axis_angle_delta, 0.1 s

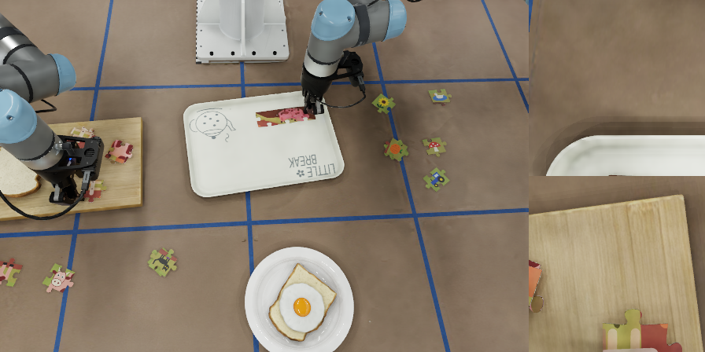R 501 -392 33, 0 0 -100, 100 -6 0, 54. L 303 164 17, 0 0 -100, 99 11 0, 0. Camera 852 -40 828, -41 8 -91, 8 100 5

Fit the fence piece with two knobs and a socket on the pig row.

right position: -0.1 -0.1 -0.3; rotation: -0.54 0.22 -0.81 0.2; gripper: 5.5
left position: 0.0 0.0 0.0; rotation: 0.94 0.25 0.22 0.1; gripper: 0.0
